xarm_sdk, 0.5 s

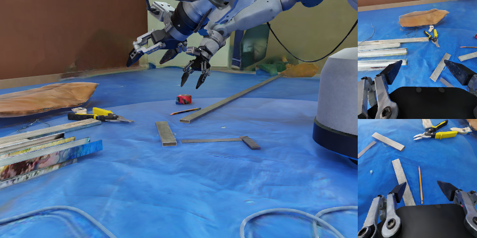R 527 -158 101, 20 55 -81, 94 -34 0, 83. L 414 331 217, 78 -22 -58, -26 -96 1, 101. Camera -7 979 266, 44 -87 -23, -89 -45 0
right.set_servo_cartesian([527.2, -158.5, 101.0, -179.7, -36.0, 69.9])
right.set_gripper_position(695)
left.set_servo_cartesian([413.5, 331.4, 216.6, 179.0, -54.5, -14.5])
left.set_gripper_position(850)

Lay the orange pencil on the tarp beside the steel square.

right.set_servo_cartesian([531.0, -152.7, 81.9, -179.7, -35.5, 71.0])
right.set_gripper_position(690)
